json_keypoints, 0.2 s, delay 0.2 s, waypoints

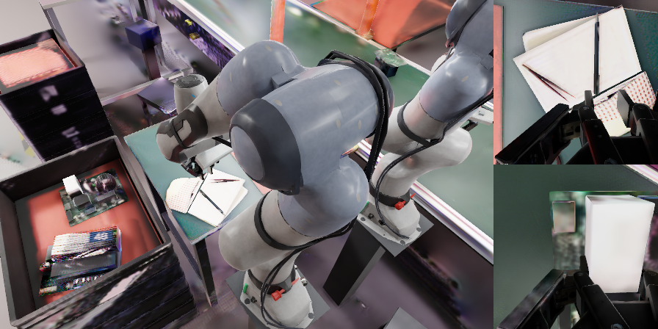R 38 -567 132, -1 4 -100, 89 46 0, 44. L 347 222 149, -1 -1 -100, -13 99 -1, 30. Camera -248 475 940, 53 -37 -76, -56 -83 0
{"right": {"points": [39.7, -571.6, 251.9, 9.6, -581.9, 131.9, 66.3, -552.8, 132.1]}, "left": {"points": [348.4, 223.7, 268.9, 343.8, 247.4, 148.7, 350.4, 197.5, 149.1]}}

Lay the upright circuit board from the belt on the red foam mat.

{"right": {"points": [129.8, -559.4, 269.7, 120.7, -565.9, 149.6, 139.8, -552.8, 149.7]}, "left": {"points": [344.6, 224.8, 271.9, 340.9, 249.3, 151.9, 347.2, 200.2, 151.9]}}
